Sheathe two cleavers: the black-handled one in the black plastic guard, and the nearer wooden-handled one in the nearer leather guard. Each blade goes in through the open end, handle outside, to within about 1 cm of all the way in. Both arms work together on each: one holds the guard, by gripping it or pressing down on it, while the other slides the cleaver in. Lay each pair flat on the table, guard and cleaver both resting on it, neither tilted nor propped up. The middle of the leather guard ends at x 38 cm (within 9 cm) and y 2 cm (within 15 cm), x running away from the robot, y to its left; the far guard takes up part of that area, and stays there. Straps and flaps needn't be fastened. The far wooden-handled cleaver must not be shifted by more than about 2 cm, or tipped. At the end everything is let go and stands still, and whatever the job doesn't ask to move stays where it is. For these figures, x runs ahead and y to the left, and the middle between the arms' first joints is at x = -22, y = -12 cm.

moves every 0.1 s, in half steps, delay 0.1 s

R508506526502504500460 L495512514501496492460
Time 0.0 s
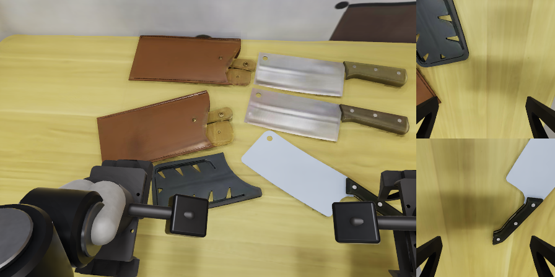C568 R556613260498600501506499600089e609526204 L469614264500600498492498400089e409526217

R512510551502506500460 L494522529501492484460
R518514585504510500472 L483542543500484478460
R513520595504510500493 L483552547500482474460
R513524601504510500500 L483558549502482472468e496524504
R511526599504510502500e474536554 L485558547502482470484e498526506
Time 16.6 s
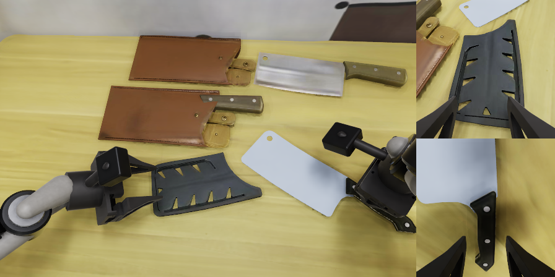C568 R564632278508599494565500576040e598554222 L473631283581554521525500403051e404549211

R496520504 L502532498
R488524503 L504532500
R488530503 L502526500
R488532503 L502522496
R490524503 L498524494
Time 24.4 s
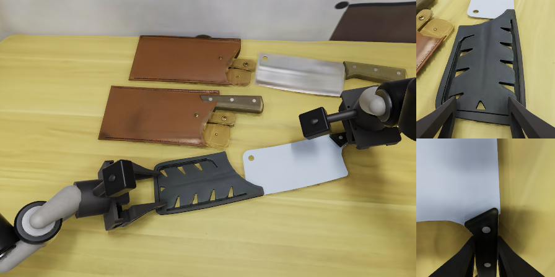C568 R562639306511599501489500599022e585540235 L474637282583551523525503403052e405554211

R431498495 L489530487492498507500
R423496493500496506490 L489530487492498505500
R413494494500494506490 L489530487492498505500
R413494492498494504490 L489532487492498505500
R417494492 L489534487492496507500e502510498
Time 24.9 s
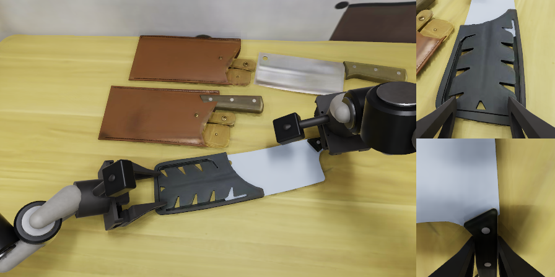C568 R550640304511599502489500599022e581542237 L474637282583552523525503403052e405554211

R427494493 L491532489492496505500
R421492490 L491532487492498505500
R413494488500496506490 L491532487492498505500
R413494488498496506490 L491532485492498505500
R419494488 L491532485492498505500
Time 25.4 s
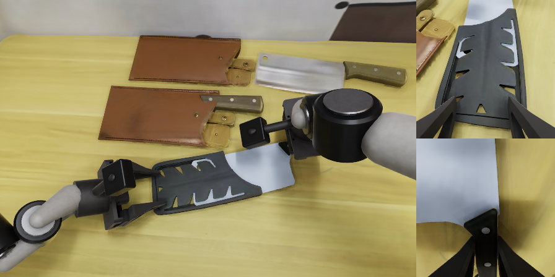C568 R537639302512599502490499599022e575543241 L474637282582552523525503403052e405554211

R429496489 L491532485492498505500
R437496490 L491532485492498505500
R449496492 L491532485492498505500
R459496493 L491532485492498505500
R472498496 L491532485490498505500
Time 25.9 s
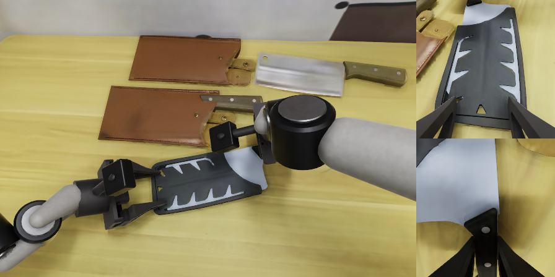C568 R525639301511599503489499599022e570545243 L474637282583551523525503403052e405554211

R480498497 L491532485490498505500
R484498497 L491532485492496505500
R486498499 L489532485492496505500
R486496499 L491532485492498505500
R488498499 L491532485492498505500
R490498499 L491532485492498505500
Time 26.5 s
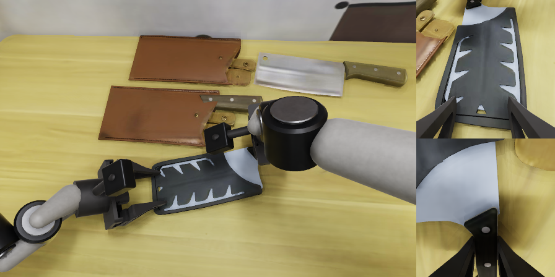C568 R523639300510599502488499599022e569546243 L474637282583551523525503403052e405554211

R494498498 L491532485490498505500
R496498498 L491532485490498505500
L491532485492496505500
L489532487492496507500
L491532485490498505500
L491532485490498505500
R500498500500500500519 L491532485492498505500
R502498502500500500519 L489532487492496505500
R502500502502500500517 L489532485492498505500
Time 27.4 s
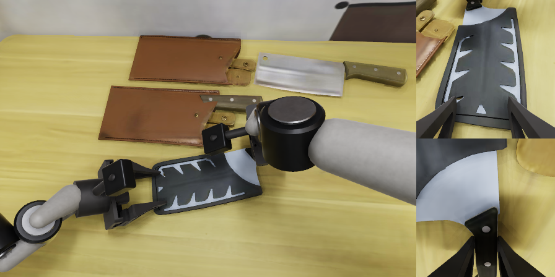C568 R522639300510600501488500599030e569545243 L474637282583551523525503403052e405554211

R510502505 L491532485492498505500
R512482505 L493512492492498505500
R516462505 L496492502492498505500
R526438500 L496476500492498505500
R538426495502504494500 L494462500
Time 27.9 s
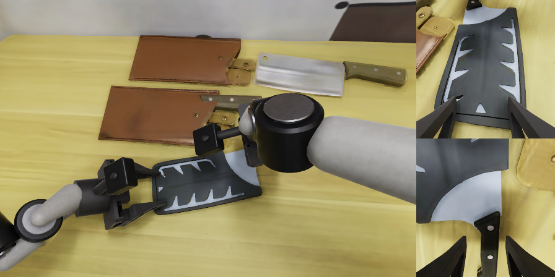C568 R519633298507600501486500599039e570542243 L474637282581554522526501403052e405552210

R549430478502504494500 L488444495
R556440466504504496500 L481436485
R558468466504504496500 L472440474
R554488476504504494500 L470444470
R537500491502504494500 L474460474
